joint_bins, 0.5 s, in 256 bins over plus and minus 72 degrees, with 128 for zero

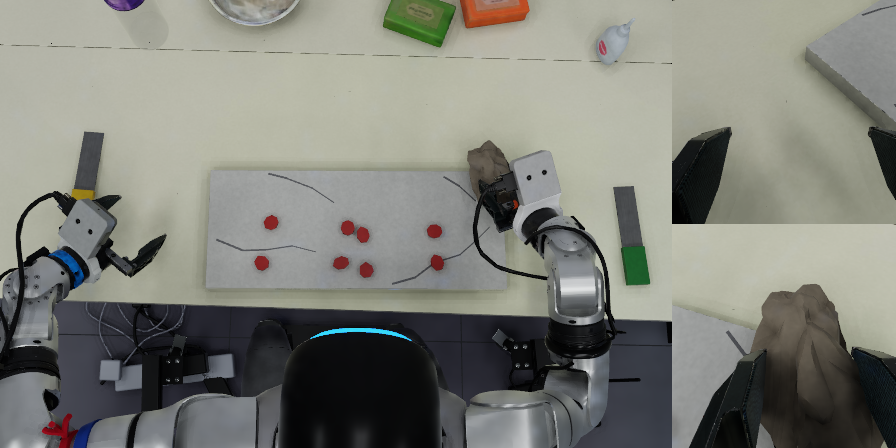R joints -14 -36 -11 -22 25 64 23, 313 -205 60, 73 27 -63, 34 -94 -1, 50. L joints 18 82 2 12 -58 -5 -48, 254 290 69, 64 -53 -56, -64 -77 0, 80. Camera 76 23 921, 20 0 -98, 0 -100 0

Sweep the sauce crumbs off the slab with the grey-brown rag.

131 134 138 107 130 138 121 32 128 128 128 128 128 128 128 255
